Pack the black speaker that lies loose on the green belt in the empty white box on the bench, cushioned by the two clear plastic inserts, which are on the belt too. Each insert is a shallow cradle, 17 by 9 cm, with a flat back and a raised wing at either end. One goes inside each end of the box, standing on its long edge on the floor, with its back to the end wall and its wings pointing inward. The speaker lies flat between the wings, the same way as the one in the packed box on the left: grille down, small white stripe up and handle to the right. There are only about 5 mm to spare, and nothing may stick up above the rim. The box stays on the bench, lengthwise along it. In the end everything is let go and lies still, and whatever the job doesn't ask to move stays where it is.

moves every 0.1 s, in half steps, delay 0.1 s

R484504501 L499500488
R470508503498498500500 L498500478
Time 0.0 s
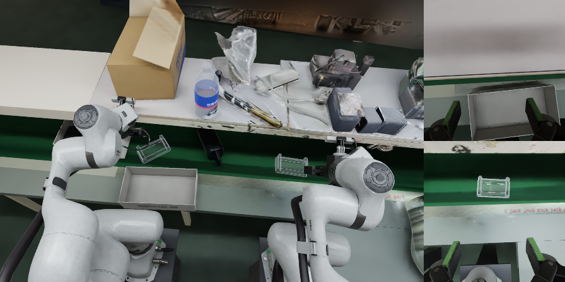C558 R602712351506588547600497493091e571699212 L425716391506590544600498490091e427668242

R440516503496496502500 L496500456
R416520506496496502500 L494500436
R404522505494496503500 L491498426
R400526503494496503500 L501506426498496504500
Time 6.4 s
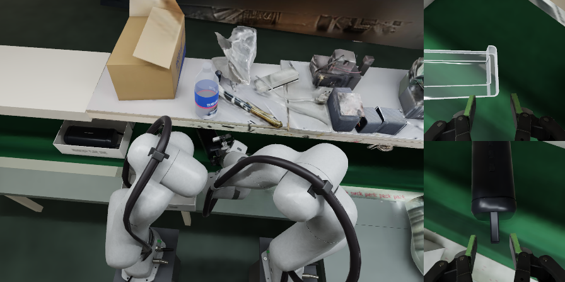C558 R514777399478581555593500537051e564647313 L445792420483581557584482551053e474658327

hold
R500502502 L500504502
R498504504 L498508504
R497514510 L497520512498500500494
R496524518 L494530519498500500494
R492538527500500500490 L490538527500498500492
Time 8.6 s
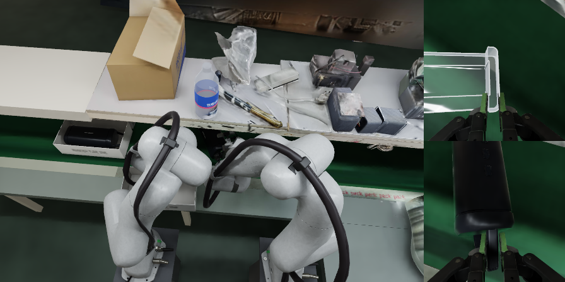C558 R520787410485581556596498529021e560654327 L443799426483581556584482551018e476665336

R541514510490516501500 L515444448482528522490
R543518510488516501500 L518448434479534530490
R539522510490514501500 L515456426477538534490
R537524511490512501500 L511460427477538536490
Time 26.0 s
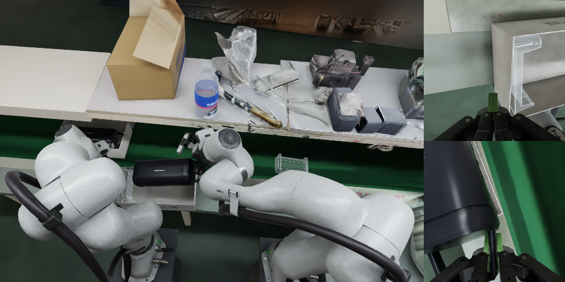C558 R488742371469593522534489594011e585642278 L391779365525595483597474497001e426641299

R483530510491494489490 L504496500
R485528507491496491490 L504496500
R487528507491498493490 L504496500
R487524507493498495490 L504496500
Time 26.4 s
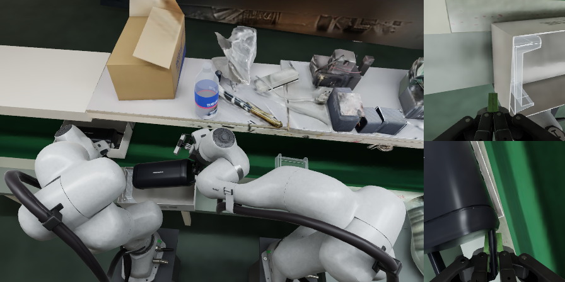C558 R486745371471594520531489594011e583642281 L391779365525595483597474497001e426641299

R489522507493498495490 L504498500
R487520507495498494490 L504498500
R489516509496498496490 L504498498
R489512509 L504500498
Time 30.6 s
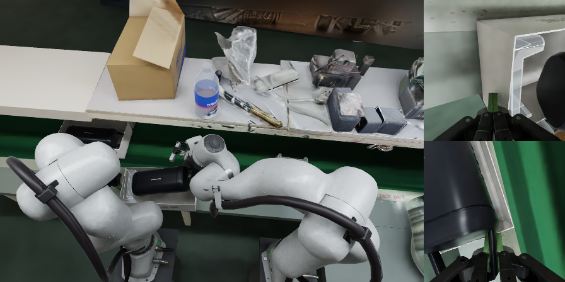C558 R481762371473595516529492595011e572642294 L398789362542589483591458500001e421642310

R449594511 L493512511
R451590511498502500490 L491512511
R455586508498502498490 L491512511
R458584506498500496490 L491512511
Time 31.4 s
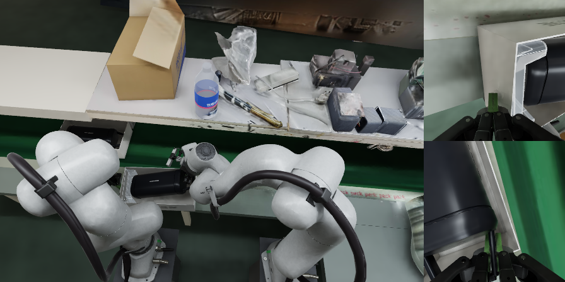C558 R476780375476595517531491595010e561647310 L397791363541590484591458497001e420642312

R456624476495496492490 L506500497
R458628476495494492490 L506498497
R458622476497494494490 L506498497
R460614478497494494490 L506498497
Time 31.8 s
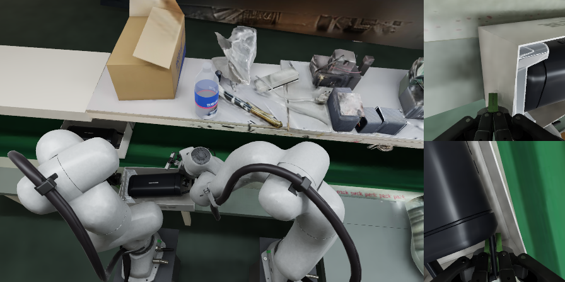C558 R474790375478596517531490595010e554651316 L397791364541590484591458497000e419643313

R464598477500494496490 L506498495
R468586477500494496490 L506498495
R472578476500494496490 L506498495
R478568478500494496490 L506498495
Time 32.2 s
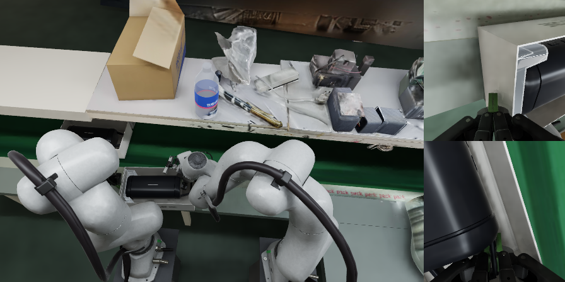C558 R472798375479596517530490595010e548655319 L397791364541590483591458497000e419643313

R482554478500494496490 L506498495
R484542479498494496490 L504498498
R486534479498496498490 L504498498
R486528479498496498490 L504498498
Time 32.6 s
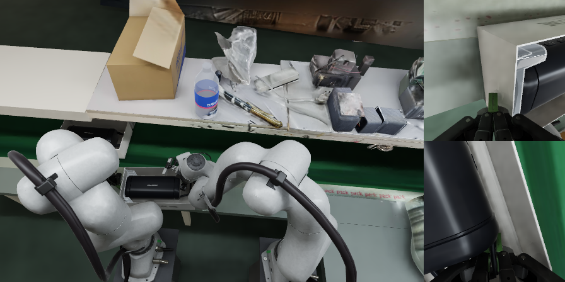C558 R471800375479596518530489595010e546656320 L397791364541590483591458497000e419643313

R486522477498496498490 L504498498
R486520477498496498490 L504498498
R486520477498496498490 L504498498
R486520477498496496490 L504498498
R486520477498496496490 L504498498
R486520477498496496490 L504498498
R488520477498496496490 L504498498
R488520479498496496490 L504498498
R488520479498494496490 L504498498
R488520479498494496490 L504498498
R488520479498494496490 L504498498
R488520479 L504498498
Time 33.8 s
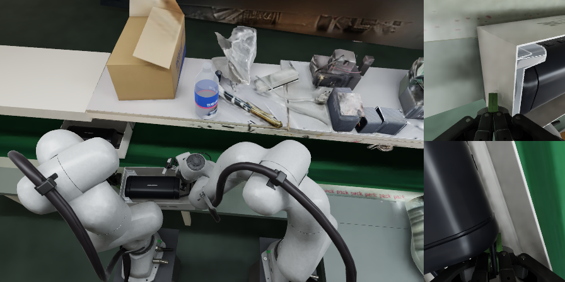C558 R471800375479596518530489595010e546656320 L397791364541590483591458497000e419643313

R488520479 L504498498
R488520479 L504498498
R488520479 L504498498
R503520472498496498514 L504498498
R521520464498496498506 L504498498
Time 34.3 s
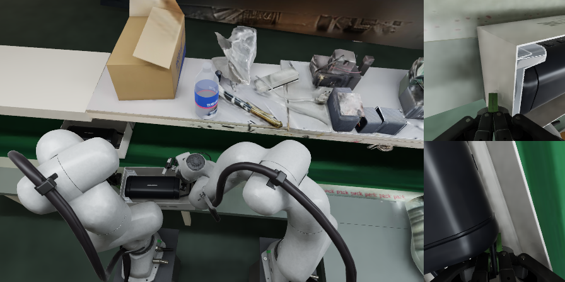C558 R471800375480596518530489595010e546656320 L397791364541590483591458497000e419643313

R521520464498496498506 L504498498
R523520468
R524518472498498498508
R524512472498498498508
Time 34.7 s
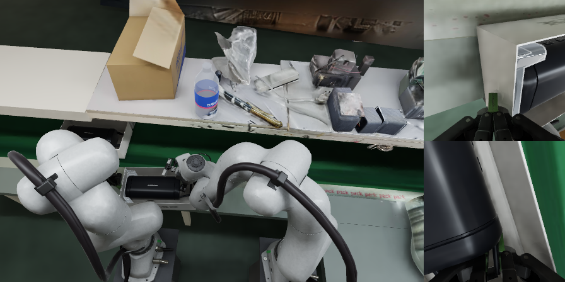C558 R471799374479596518529489595016e547656319 L397791363542589483590457497000e419643313

R525500470498498498506
R527486465
R531466465 L492490503
R535448465 L488482501
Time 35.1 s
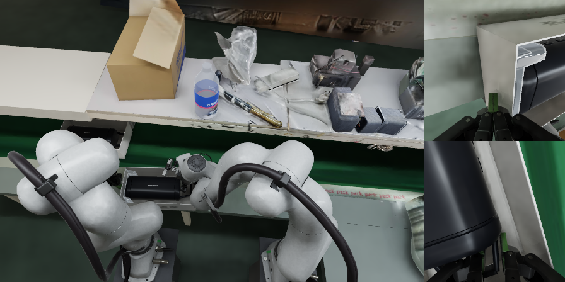C558 R471797373479596518529489595023e548654318 L398791363542589483590457497000e420642313

R541428462496498496500 L474466502
R547414460495498494500 L462450501
R557412461495498494500 L454446500498498502518
R567416462497498492500 L444448503498496504518
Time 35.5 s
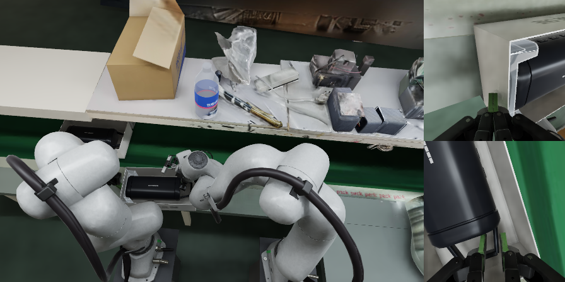C558 R471785371477596518530489595023e556649312 L398788363543589483590456496002e420642310

R569452466495498492500 L446464503499496506516
R592482477495500492500 L448472503499496506524
R611508488495504494500 L448478501499498506519
R606522490495504492500 L450484501497498506515
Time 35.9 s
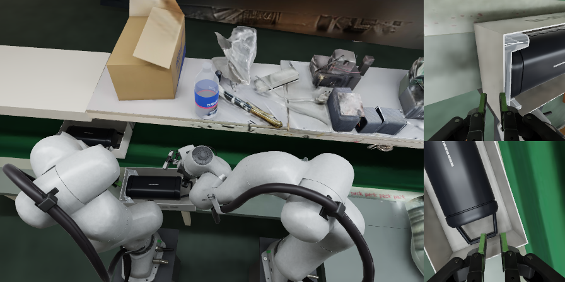C558 R476772370476595519531489595023e565644302 L396782363544588484589455496027e422642306

R612530498495504494500 L448484501497498506523
R615532502498506496500 L446484503497498506517
R617534505498506498500 L444484503497496506515
R621534509500508500500 L444484501499496506523
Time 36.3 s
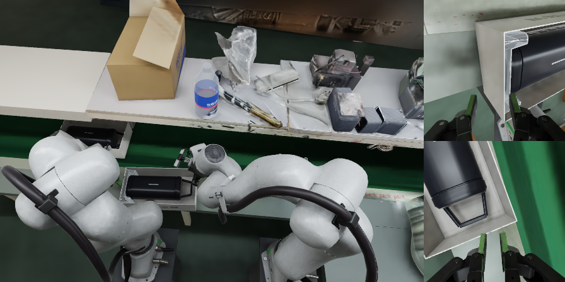C558 R488773371478596519534489593023e570642298 L394780363544588483589455496053e422642305

R623534509500508500500 L444484501499496506518
R625534509500508502500 L444482501499498508515
R600530501 L448486501499498508505
R600530501500506500506 L450486501497498506518
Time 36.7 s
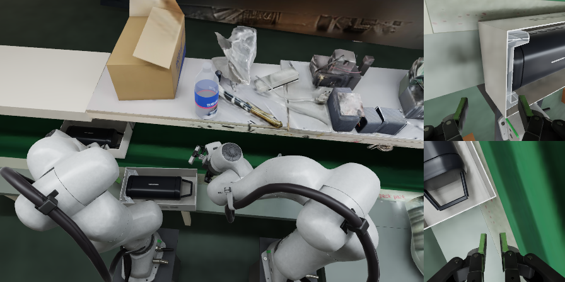C558 R502775376477595521539489591023e575642296 L392779363544588484589455497073e422642305

R600530499500506500506 L450486499497498506518
R611532502500508502500 L448486499497498506515
R596530497 L450488501499498506505
R598530497500506500500 L452490500499498506500
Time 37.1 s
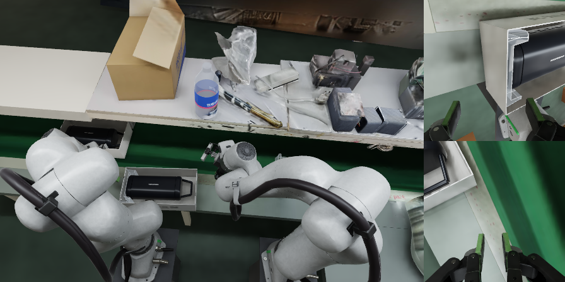C558 R514776379476594523544489589029e578641295 L391777363544588484589455496091e422642304

R598530495500506500500 L454492500499498508500
R608530498500508502500 L454492498499498508500
R592530494500506502500 L454494498499498506500
R594530493500506502506 L456494500497498506500
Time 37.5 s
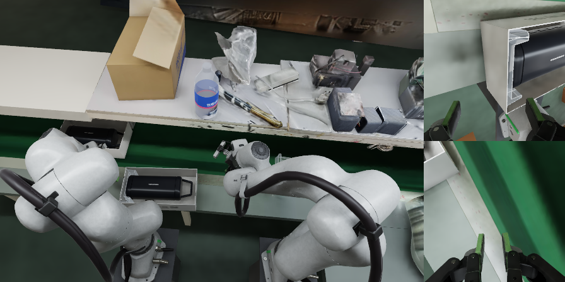C558 R526777383476594525549490587029e582641294 L390777363544588484589455496091e422642304

R594530491500506502506 L456494500497498506500
R604530495500508502500 L456496500497498506500
R587528490498506500500 L456496500497498508500
R589528490500508502500 L462498499499498506500
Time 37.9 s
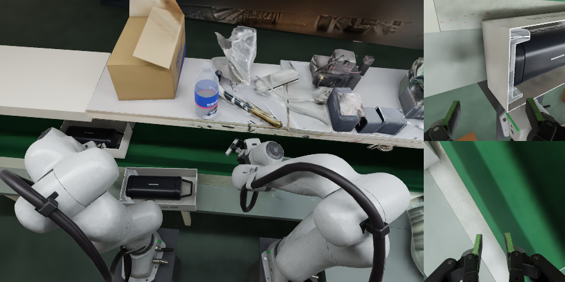C558 R538778385475593527553490584035e587641295 L389776363543589484590456497091e422642304

R591528490500508502500 L474502500
R604530491500510504500e534504503 L488504501
R585528486500508502500 L496506500
R587526488500508502506 L500506500
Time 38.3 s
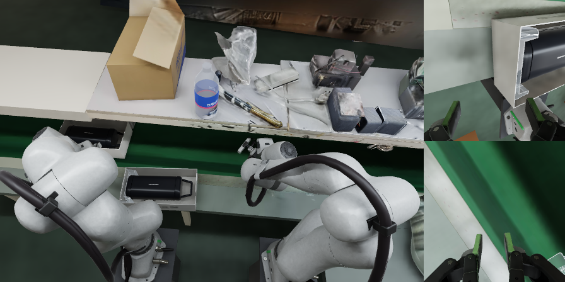C558 R550779388474592529559492581035e591642295 L385776363541590484591458498091e421642304

R589526488500508502506 L502504502
R601528489500510502500
R585526486500508502500
R585526484502510504500 L502498504
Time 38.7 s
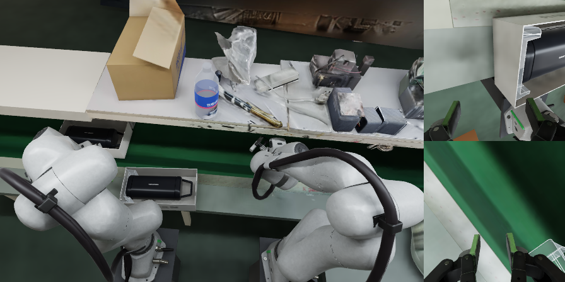C558 R562780390473591531564493577041e596642295 L385776363542589483590457498091e421642306

R587526484502512504500 L502498504
R595526483502514504500 L502498502
R579524481500512504500 L504500502
R581520481502514504506
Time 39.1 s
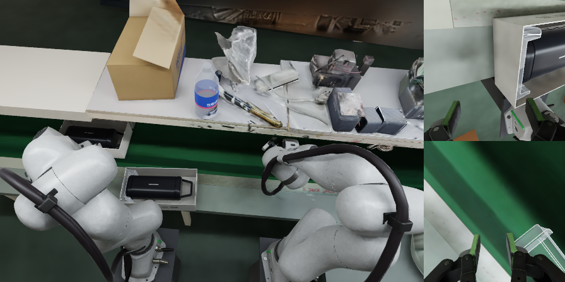C558 R574782391472590534569494572041e602644294 L385776363542589483591458498091e421642306

R585520480503516506506
R596520479505518506500
R578518479504514504500
R580514479507516505500
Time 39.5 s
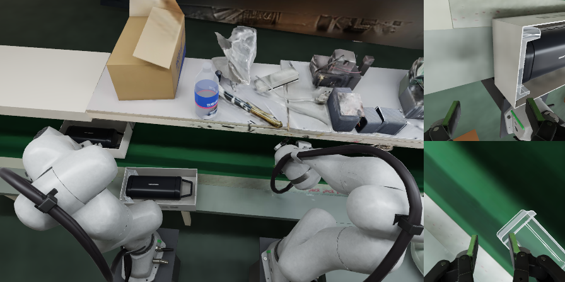C558 R586783391472588538576496565047e608645292 L385776363541589483591458498091e421642306

R584512478507518505500
R598512475509522505500e546520458
R582512474507518505500
R584508474510518503500
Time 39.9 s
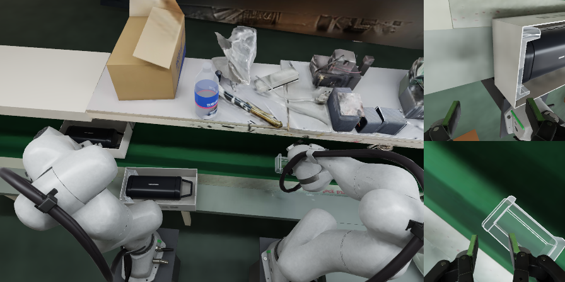C558 R598783391473586544582497557047e614648287 L385776363541589483591458497091e421642306

R588508474512520503500
R598508471514524503500
R576508471510518503500
R573512469514516503500
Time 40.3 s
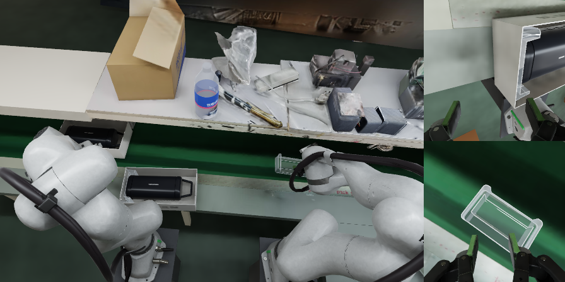C558 R611782389476582552588497546047e621651281 L385776363541589483591458497091e421642306

R569514468516514499500
R567520468516514497500
R555518469514512499500
R536526477512508499500
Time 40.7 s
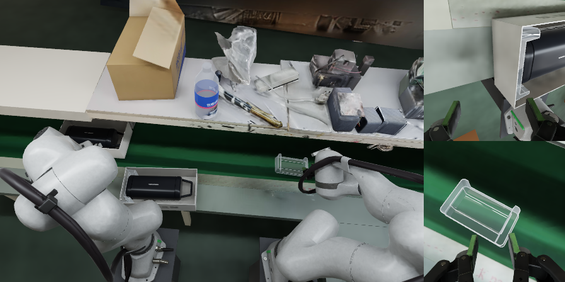C558 R622783387480578559593495537047e628657273 L385776363541590483591458497091e421642305

R521532484510502497500
R511536489508500495500
R503536494507498493500
R500532496505498493500
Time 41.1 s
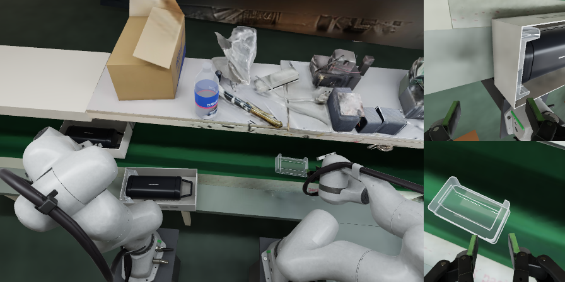C558 R626785386482575564594495533047e636665267 L385776363541590484591458497091e421642305

R498530498503496494500
R498530500501496494500
R500530500501496492500e541546508
R502528498499496492500e533538509
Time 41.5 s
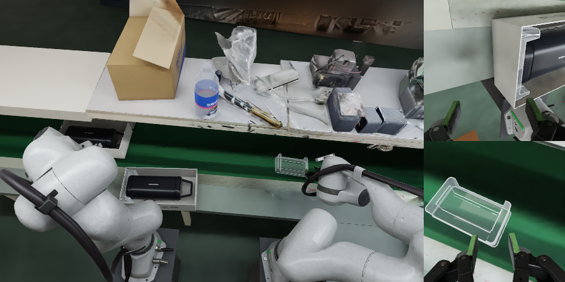C558 R625788387482573566594495532047e642672267 L385776363541590484591458497091e421642305

R501524494499496494500
R503520490497496494500
R505518486497498492500
R505520484495498492500
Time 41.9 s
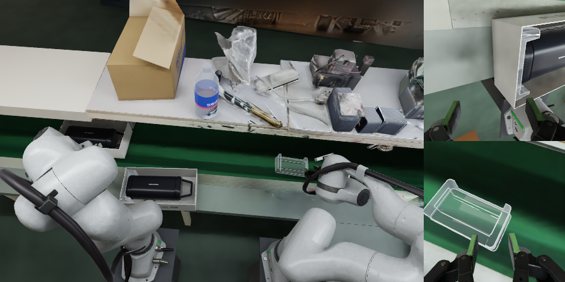C558 R625789389481572567594494533047e645675267 L385776363541590484591458497091e421642305

R502520482495498492500
R501518484495498494500
R499512488
R497506492
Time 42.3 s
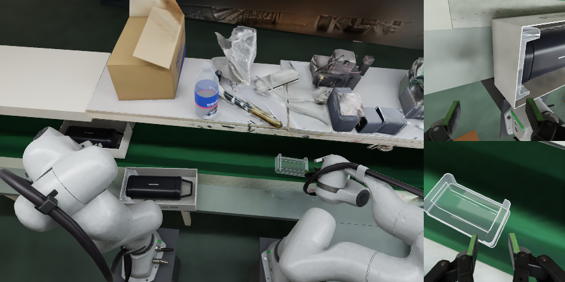C558 R626791387483573566594492533047e646676268 L385776363541590484591458497091e421642305

R498502496
R498500496
hold
hold
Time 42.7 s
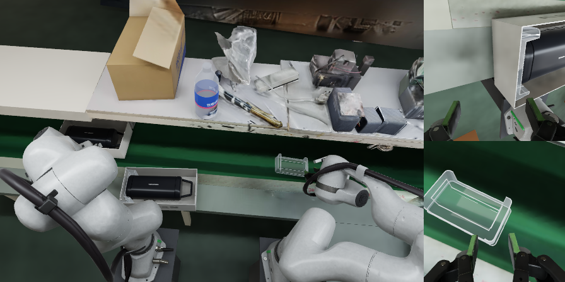C558 R626791387483574565594492534047e646676268 L385776363541590484591458497091e421642305

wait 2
R500504502502500500505
R499508506502500500505
R497520512504502502500
R492532523508502503500
R491540533511502505500
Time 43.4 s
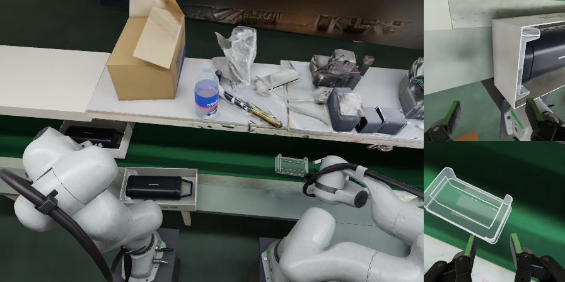C558 R626793386484574565594491533052e648679268 L385776363541590484591458498091e421642305

R492542543514502505500
R496534543514504505493
R497526538512504505493
R501512530510502503480
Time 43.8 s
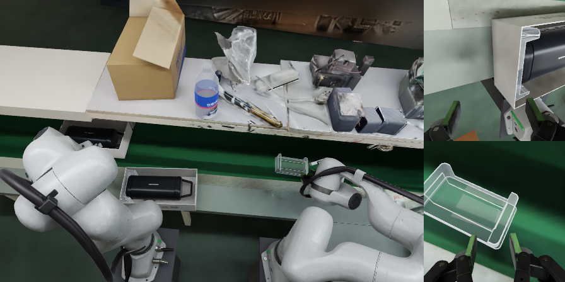C558 R624799388483572567594492532048e655691270 L385776363541590484591458498091e421642305

R506504526508502501486
R510498519508500499489
R511498515506500497500
R509498513e500502502
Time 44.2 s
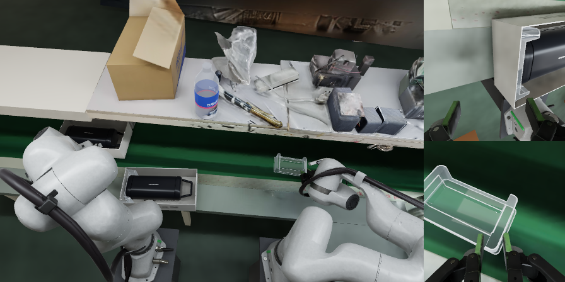C558 R623801390483570569595493531031e657698269 L385776363541590484591458498091e421642305

R509498511
R507498509
R505498508
R501498506
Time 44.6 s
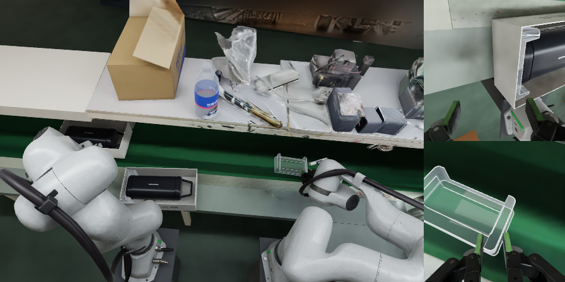C558 R624800391484569570595491531031e657698269 L385776363541590484591458498091e421642305

hold
hold
R500500498500500500492
R502500498500500500492
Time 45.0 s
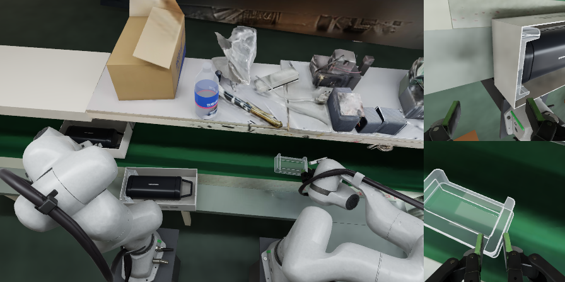C558 R624800392483569570595491531030e658698270 L385776363541590484591458498091e421642305

R502500498500500500494
hold
hold
hold
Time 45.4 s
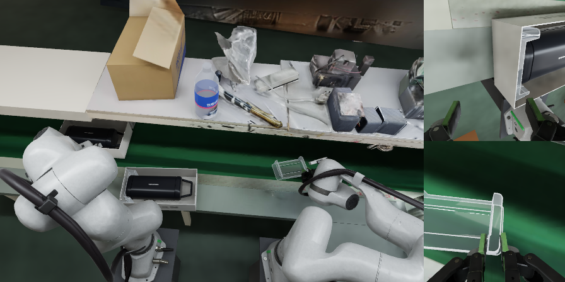C558 R624800392483569570595491531023e658698270 L385776363541590484591458498091e421642305

hold
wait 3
R500500498500500500477
R500500498500500500477
R500500498500500500480
